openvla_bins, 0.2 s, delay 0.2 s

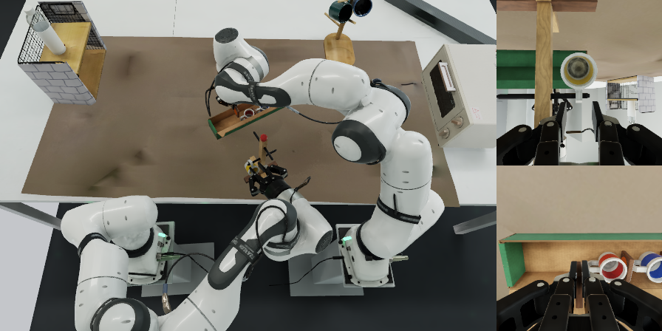R -56 -232 1175, 1 40 91, 87 -45 19, 8. L 26 10 1000, -49 -53 69, -85 48 -22, 30. Camera 1079, 0 -40 -92

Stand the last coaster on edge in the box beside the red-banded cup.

128 130 133 128 128 128 0 128 128 128 128 128 128 87
